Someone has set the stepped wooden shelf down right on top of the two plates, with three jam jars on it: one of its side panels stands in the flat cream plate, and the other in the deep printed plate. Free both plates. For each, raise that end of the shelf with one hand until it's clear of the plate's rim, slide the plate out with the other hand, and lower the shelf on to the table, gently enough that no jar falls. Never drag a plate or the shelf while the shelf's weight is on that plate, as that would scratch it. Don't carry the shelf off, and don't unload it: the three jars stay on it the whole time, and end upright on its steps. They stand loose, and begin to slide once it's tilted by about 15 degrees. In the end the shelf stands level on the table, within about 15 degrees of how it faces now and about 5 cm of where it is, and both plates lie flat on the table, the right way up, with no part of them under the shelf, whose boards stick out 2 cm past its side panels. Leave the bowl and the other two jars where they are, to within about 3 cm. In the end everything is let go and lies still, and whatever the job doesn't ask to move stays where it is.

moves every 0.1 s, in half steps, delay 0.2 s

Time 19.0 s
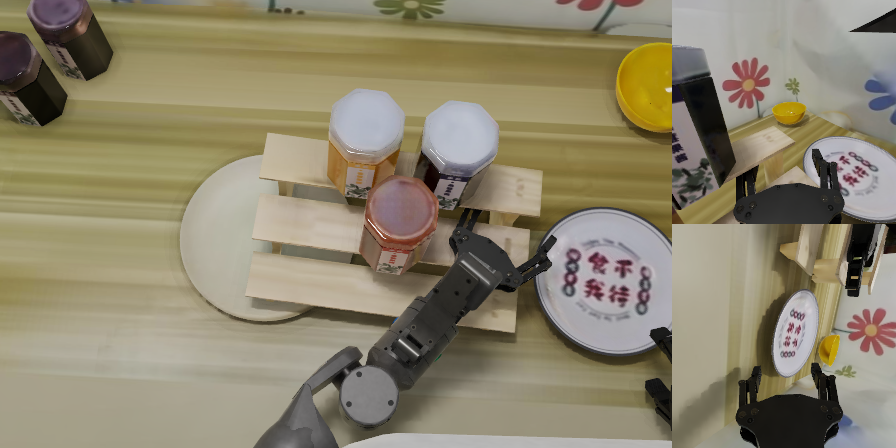C572 R587709281480561576485421560070e591635158 L552698318567502575574503433072e447669222

hold
L500500496
L498500492500504500500
L497500484498508500500
L495498478498508500500
L496496472500510500500
L496498470500512500500
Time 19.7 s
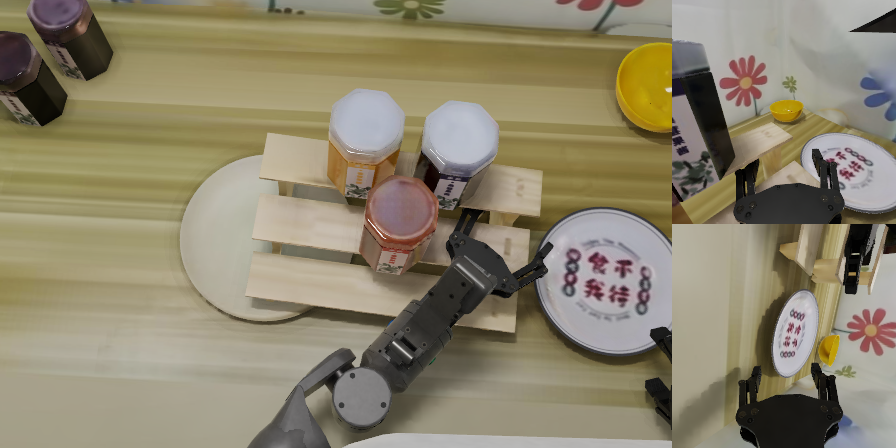C572 R587709281480561576485421560070e591635158 L551698316569503573573502431072e445669221

L497498478500508498500
L497496480500506498500
L499494476500508500500
L497494476500508500500
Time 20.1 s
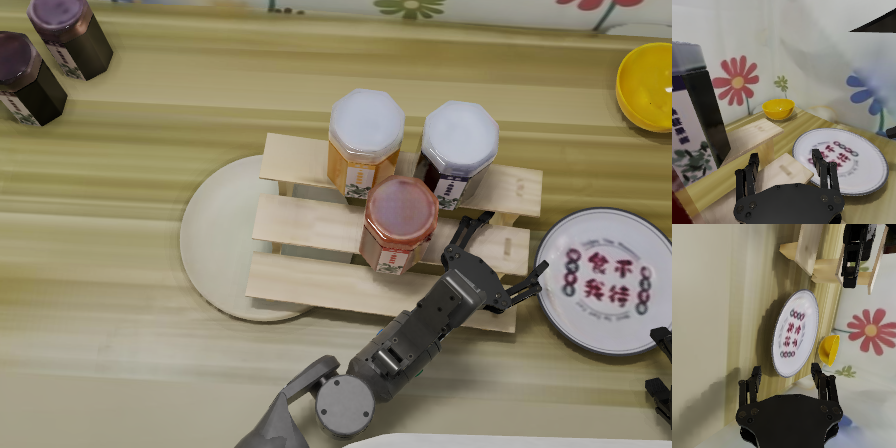C572 R587709281480561576485421560070e591635158 L550698312573503569569502427072e441668220

L497494482500506500500
L497488482500508500500
L499482478500510500500
L497482480500508498500
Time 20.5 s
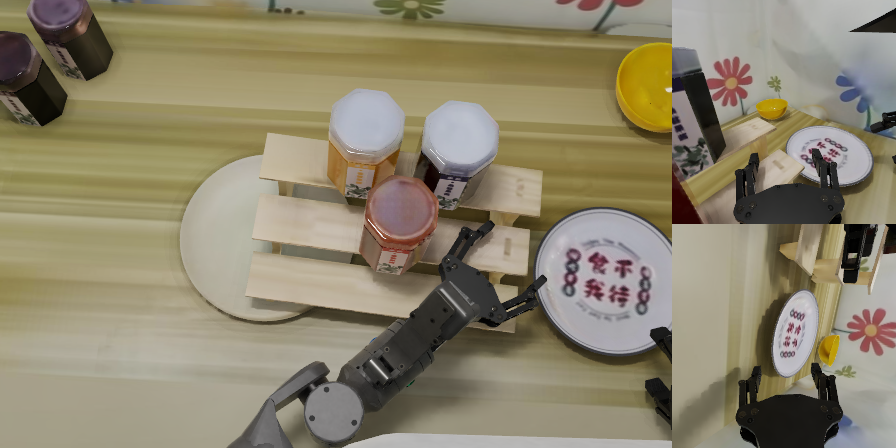C572 R587709281480561576485421560070e591635158 L549698307576504565565502424072e438667219

L499478482
L499474486500506500500
L499480490
L498486496
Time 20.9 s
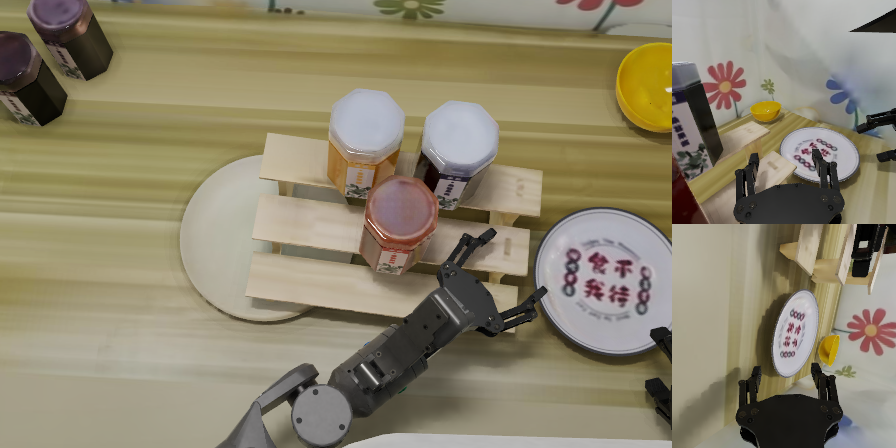C572 R587709281480561576485421560070e591635158 L549695304579504561561501421072e434666219

L500488498
L502490498
L500494498
hold
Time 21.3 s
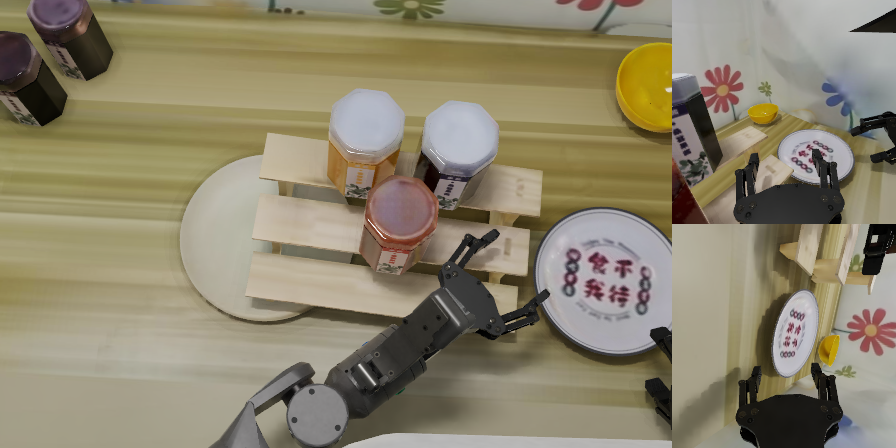C572 R587709281480561576485421560070e591635158 L549692303580504560560502420072e432665218

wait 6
L489482455508510498500e475488479
L472444359524532497500e427458442
L468436328526538497500e414446433
L480466401512520497500e452466463
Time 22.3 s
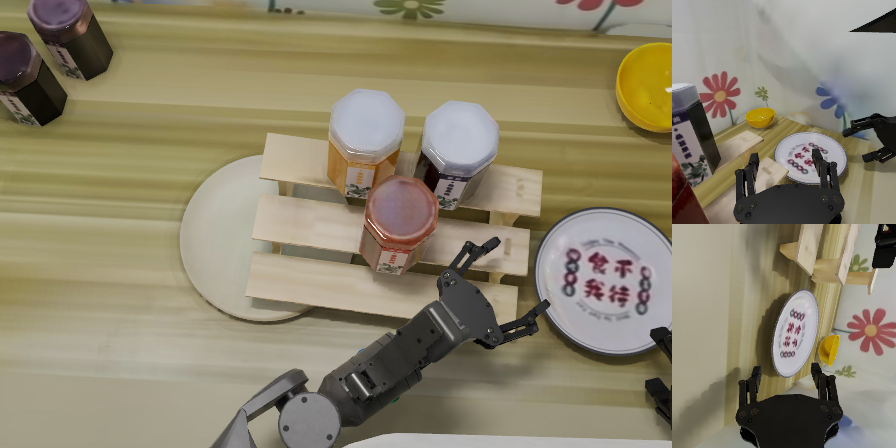C572 R587709281480561576485421560070e591635158 L548689300582501558558503418072e430664217

L493490474
hold
hold
hold
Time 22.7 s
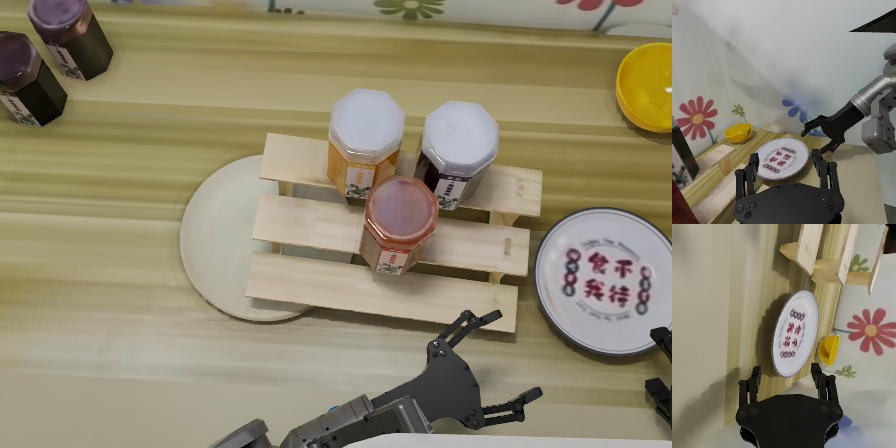C572 R587709281480561576485421560070e591635158 L544681278590494543543512411072e419657209

L488508505504500506500e492496500
L453530515515502519500e474482501
L403560528528506538500e448462501
L356582538541510556500e428440504
L320590546548514571500e416422509
L293586552551522583500e415406515
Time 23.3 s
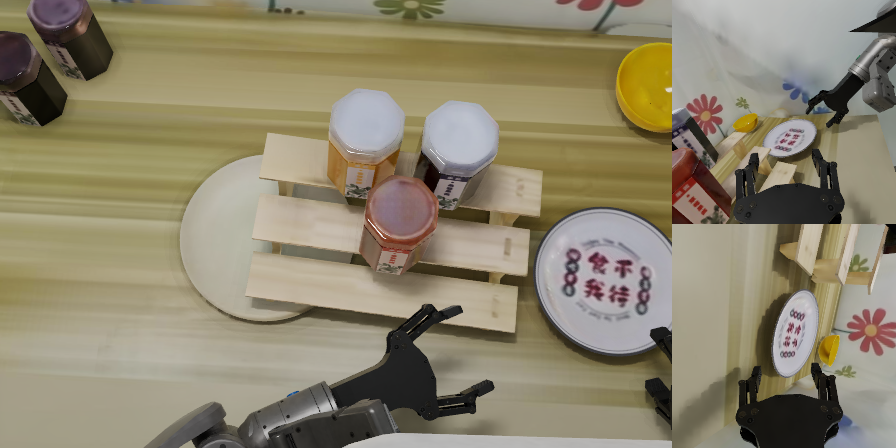C572 R587709281480561576485421560070e591635158 L531689281592505540536533413072e412651209

L279568559551530587500e419396523
L279542565547532587500e431394528
L294518568541532584500e446396531
L325496566534532572500e460408532
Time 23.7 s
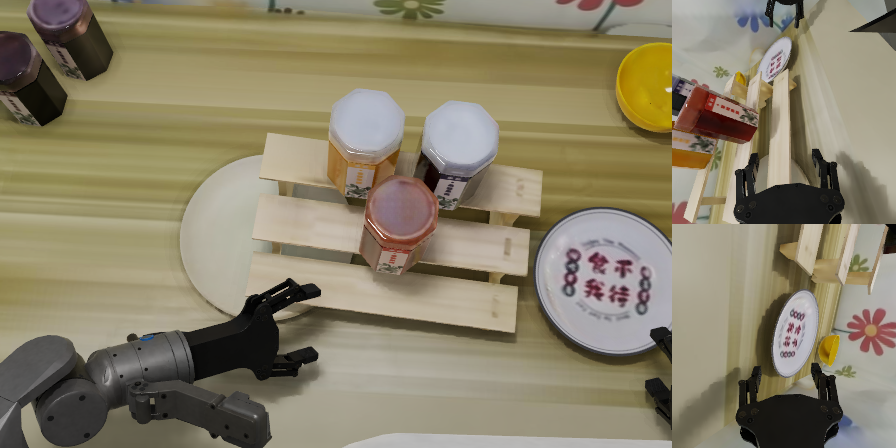C572 R587709281480561576485421560070e591635158 L490705291583545532488571431072e396633213

L371484557527526557500e474430530
L420486539516514535500e487456517
L469494514505506514500e494482506
L494500500
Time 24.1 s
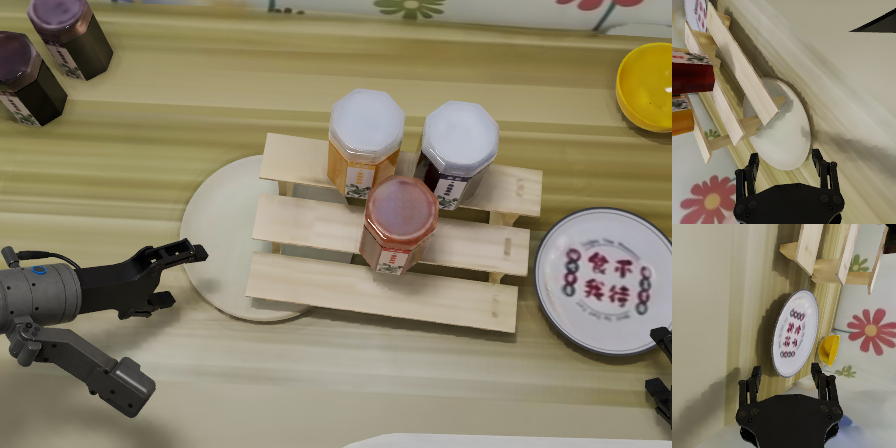C572 R587709281480561576485421560070e591635158 L458705303562572531443568454072e389617218

hold
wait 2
R476502495496498506500e498500500
R411504485488498527500e492504500
R328498472477494551500e482508499
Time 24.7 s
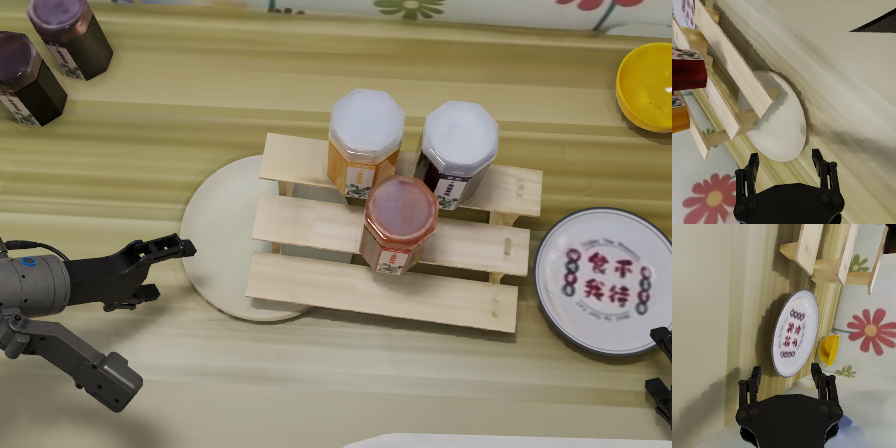C572 R586709281480562576485421560070e591635158 L456705304560574531440567456072e388615219

R271478459472488566500e474512501
R261450450472482568500e474512501
R293434448475480560500e476510501
R366444464486484539500e484508501
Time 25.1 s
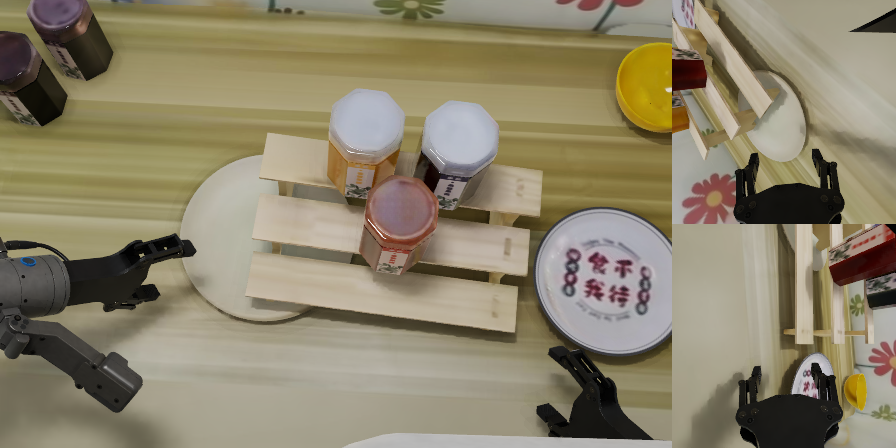C572 R551708274453562563509432573070e588636158 L456705304560574531440567456072e388615219

R443472487497494516500e492504500
R488492499
hold
hold
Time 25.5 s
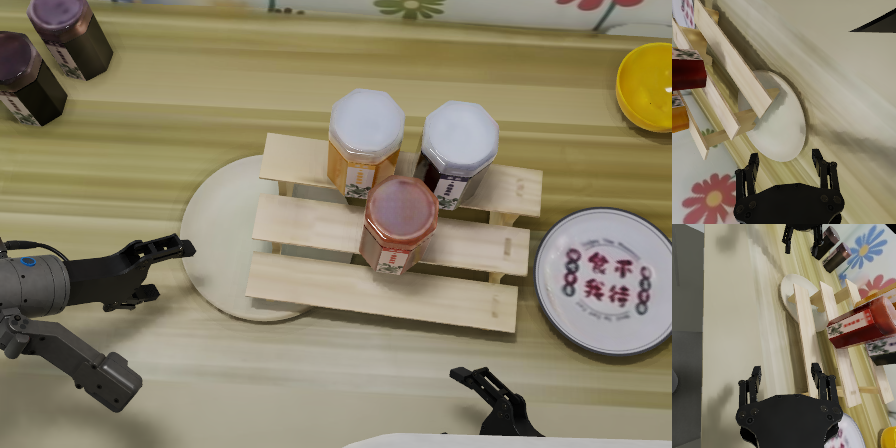C572 R528700268434554553517442580070e585638159 L456705304560574531440567456072e388615219

hold
R490494507500500504500e500506506
R463480524505502518500e503520518
R429458548510504535500e504540534
R403440564513504549500e505556554
R388424573513504557500e508566572
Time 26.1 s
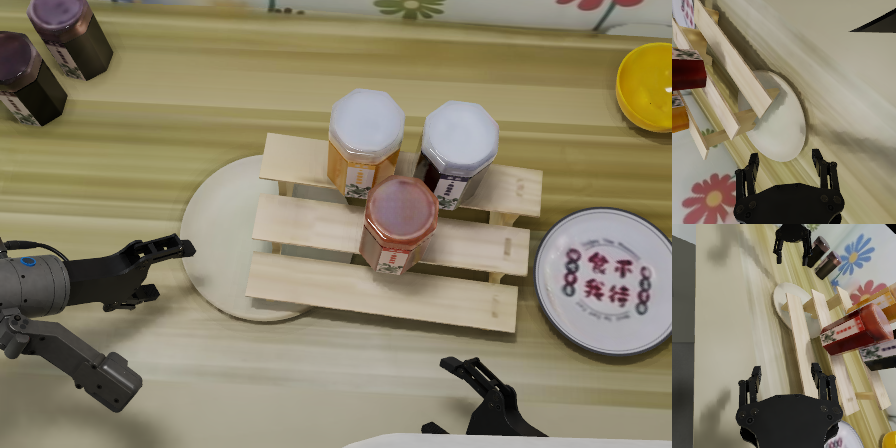C572 R523696271431546555524442578070e585640161 L456705304560574531440567456072e388615219

R384418575510504562500e511572590
R388424571504504564500e512570603
R398440566497502558500e513564615
R407466559491500549500e513554625
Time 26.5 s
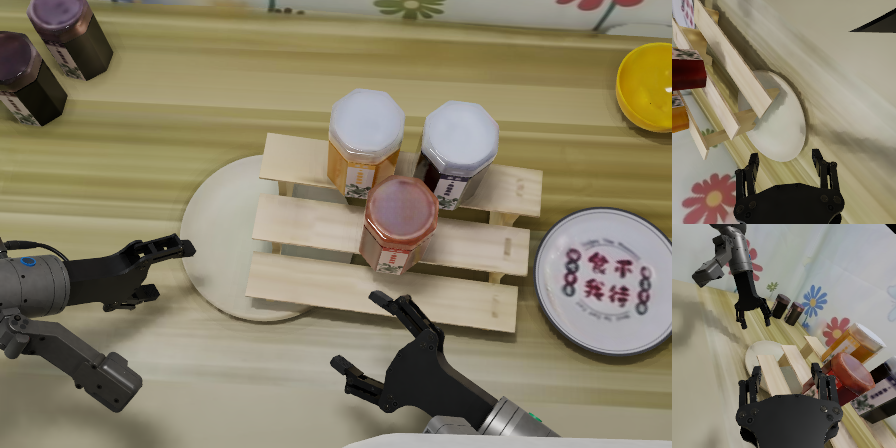C572 R502680286422509562552454572070e587653176 L456705304560574531440567456072e388615219

R423492558488502537500e513542629
R439520556485502525500e513528625
R455542553483502513500e511516620
R473552552484504505500e510506606
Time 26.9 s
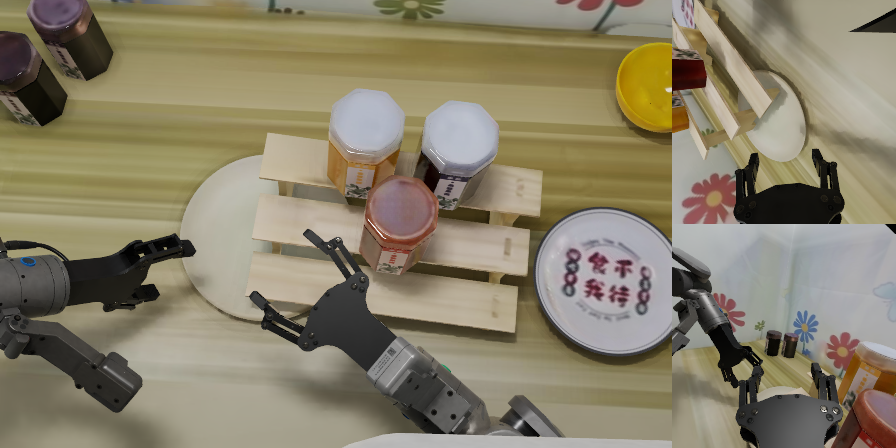C572 R486674299426488566567480572070e589663199 L456705304560574531440567456072e388615219

R489554549488506499500e509500590
R498546540492506494500e508496568
R501530524498502494500e504496540
R500512508e503498518
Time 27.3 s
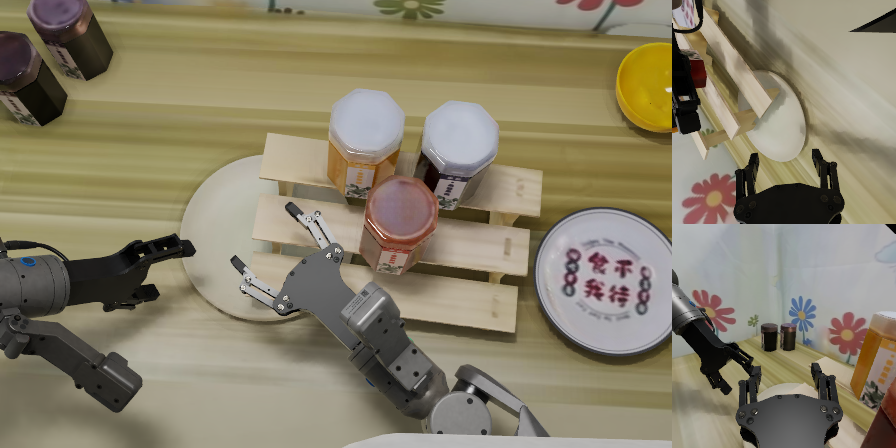C572 R481684309429492570571492570070e591664218 L456705304560574531440567456072e388615219

R502504502
hold
hold
hold
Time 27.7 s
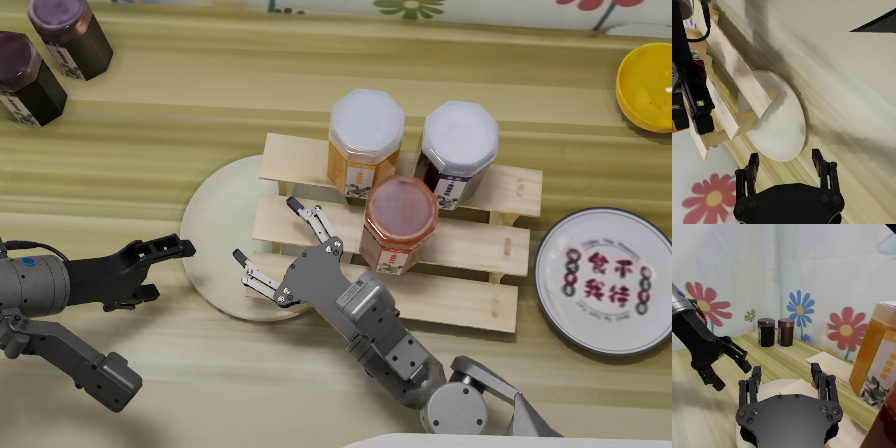C572 R481687311429494571571491570070e591664222 L456705304560574531440567456072e388615219

R500504502496502502500
R500508502494506502500
R498514502490510503500 L500504500502498498500
R496520500488512505500 L500506500
R498524504488512505500 L500510500502500498494
R498528508488512505500 L500508500504500498494
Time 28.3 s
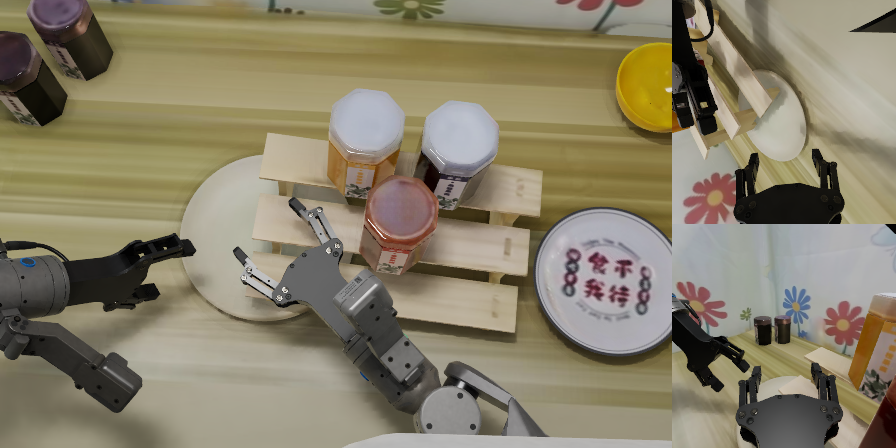C572 R482688312433496574574495567070e589664221 L456705304560574531440567456072e388615219

R501526514492512504500 L502508500502498498493
R499524514496510502500 L502510500502498498500
R501520520498510500500 L500510500502500498495
R501516522498510500500 L500510500502500496500
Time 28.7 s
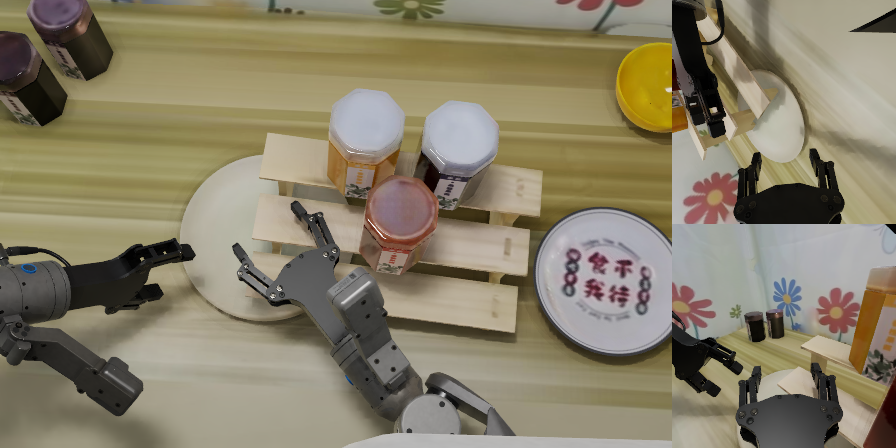C572 R481693314439499580580501561070e584666220 L456707304561572533441569457065e389617218

R501508526500510500500 L500510502504500498495
R500504530500510500500 L502510502
R500500530500510500500 L502508500502498498495
R502498530500510500500 L502508500504498496500
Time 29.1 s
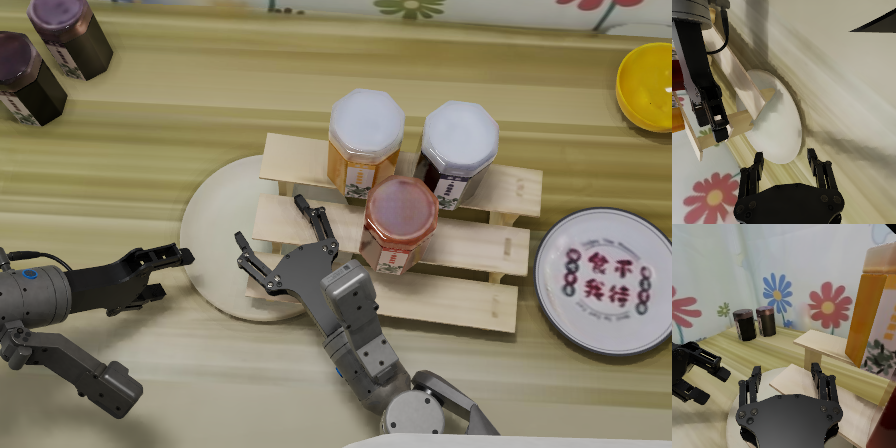C572 R482697318445500584584502555070e580666220 L456709304562571534442570459060e390620217

R502498528500510500500 L500510500
R502500528500510500500 L500510498
R499500518500506500500e493498522 L502506500
R499498516500506500500e499498524 L502506502502500498495
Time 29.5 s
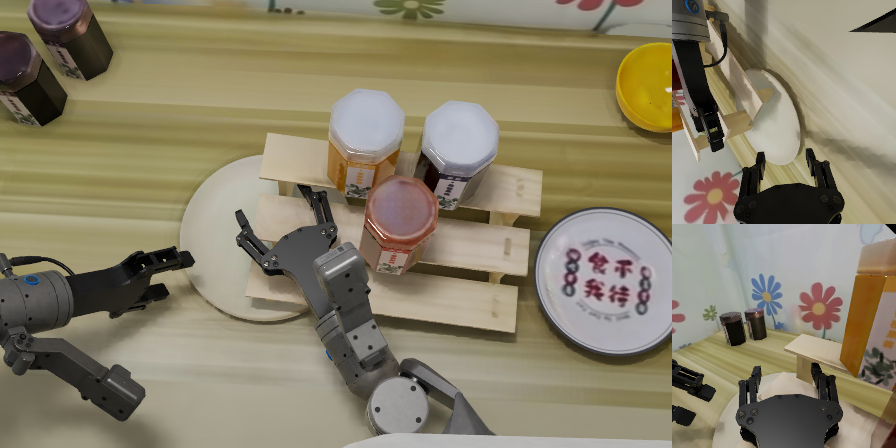C572 R482697324451500587587502549070e576667223 L456711304562569536443572460056e390621216

R497496514 L502508500504500496495
R499496512500504500500 L502508500504500496493
R498494508 L500510500
R496490504 L500510500502498498495
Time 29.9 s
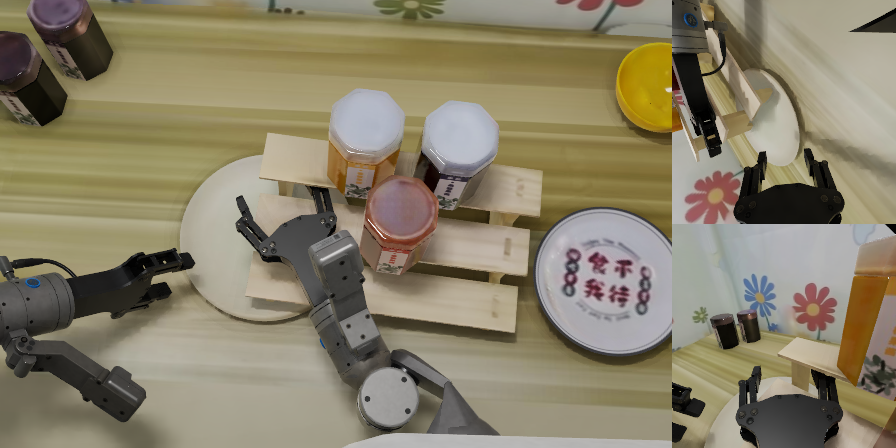C572 R482696327455500589589502545070e574666226 L456712304564568537444573461051e391623216

R498488504 L502508500
R498486502e509498514 L502508500504498498495
R498488502e509496516 L502510500
R496486500502498502500 L500512498502500498495
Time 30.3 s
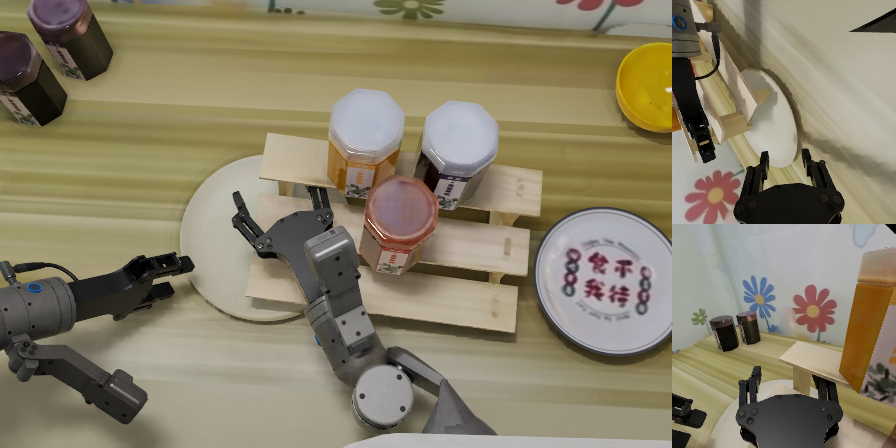C572 R482695328456500590590503544070e574666226 L456714305564566538445575463045e392625215

R498484500 L500510500
R500486500 L500506502
R500484502502500504500 L502504500502498498500
R502482502502500506500 L502504500
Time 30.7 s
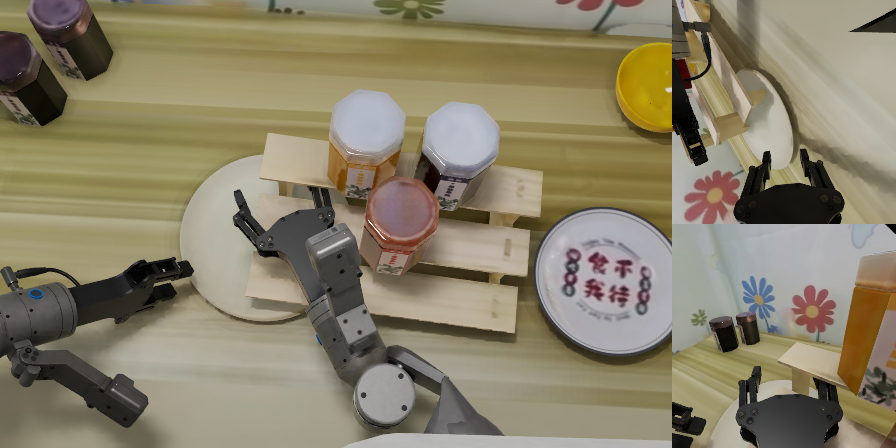C572 R482694328455501589589503545070e576666228 L456716304565565539446576464040e392627214

R502480502502500506500 L502508498502500498500
R504478502504502506500e511496513 L502506500502500498494
R506476504504502506500e511496513 L502506500502500498494
R502476504504500506500 L500506502
